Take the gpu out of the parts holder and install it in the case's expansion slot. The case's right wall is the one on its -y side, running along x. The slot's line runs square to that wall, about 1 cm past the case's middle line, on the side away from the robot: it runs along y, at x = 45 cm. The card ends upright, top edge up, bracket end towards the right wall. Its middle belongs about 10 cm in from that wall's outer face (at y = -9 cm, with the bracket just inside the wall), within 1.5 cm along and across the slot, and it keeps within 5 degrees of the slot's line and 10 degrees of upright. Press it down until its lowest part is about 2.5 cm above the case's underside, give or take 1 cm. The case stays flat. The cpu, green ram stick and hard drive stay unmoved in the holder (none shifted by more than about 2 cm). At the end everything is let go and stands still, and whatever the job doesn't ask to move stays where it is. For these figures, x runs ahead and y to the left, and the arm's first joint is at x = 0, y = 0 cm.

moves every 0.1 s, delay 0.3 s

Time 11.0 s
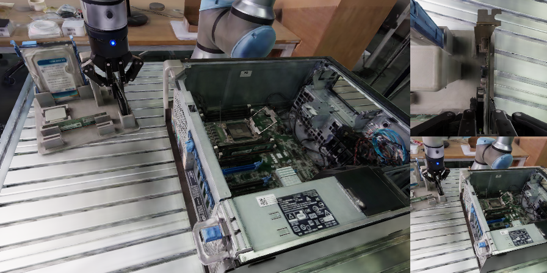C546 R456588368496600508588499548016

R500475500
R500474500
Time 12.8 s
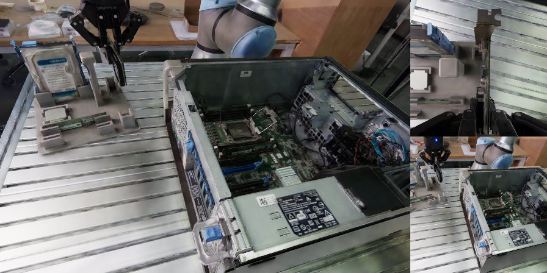C546 R457564368496600508588499548016

R503475499
R503475499
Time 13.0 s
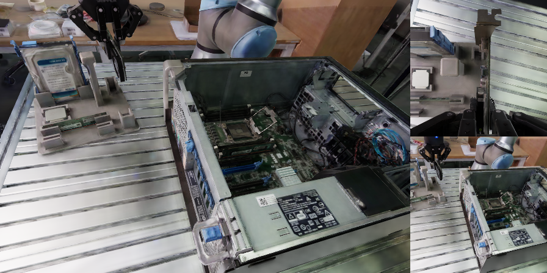C546 R458560367496600508588499548016

R503474499
R504474499
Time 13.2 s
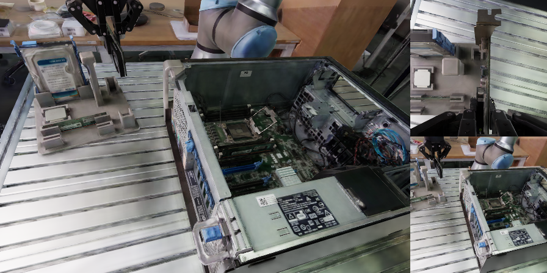C546 R458558367496600508588499548016

R504474499
R504474499
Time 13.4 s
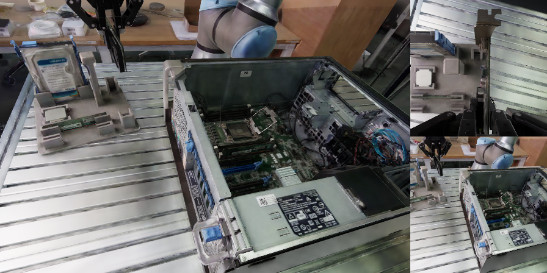C546 R458555367496600508588499548016

R504475499
R503481499
